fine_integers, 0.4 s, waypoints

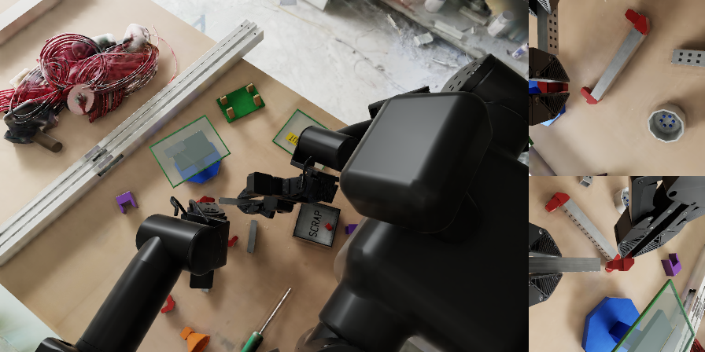R 291 78 79, 54 38 -75, 59 -80 2, 18. L 359 161 105, 40 -16 -90, 78 58 24, 13. Camera 137 185 964, 17 -22 -96, -79 -62 0
29119,7816,7853,-26191,-8709,-9981,1794,35890,16137,10485,12612,23855,677,1257

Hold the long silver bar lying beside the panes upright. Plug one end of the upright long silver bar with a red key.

29093,7827,7827,-26190,-8711,-9977,0,34915,15345,10086,12818,23924,287,0
